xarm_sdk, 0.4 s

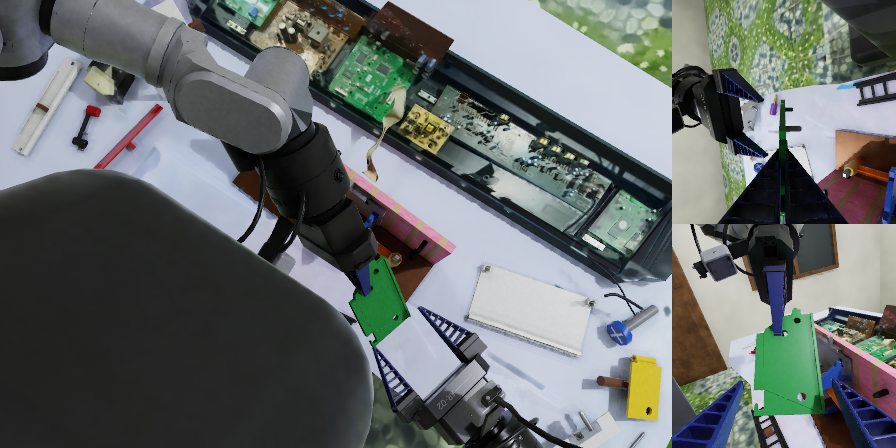R 187 -147 227, 30 95 1, 93 -29 -20, 82. L 204 -73 255, -38 -63 -67, 7 70 -71, 6. Camera 145 -71 989, 15 10 -98, 54 -84 0
right.set_servo_cartesian([186.9, -147.5, 227.4, -86.6, -78.2, -21.0])
right.set_gripper_position(673)
left.set_servo_cartesian([203.8, -73.3, 255.5, -133.6, -12.8, 160.9])
left.set_gripper_position(49)

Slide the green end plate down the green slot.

right.set_servo_cartesian([187.4, -147.7, 305.8, -86.9, -78.2, -20.7])
right.set_gripper_position(683)
left.set_servo_cartesian([203.7, -73.4, 255.5, -133.7, -12.8, 161.0])
left.set_gripper_position(0)
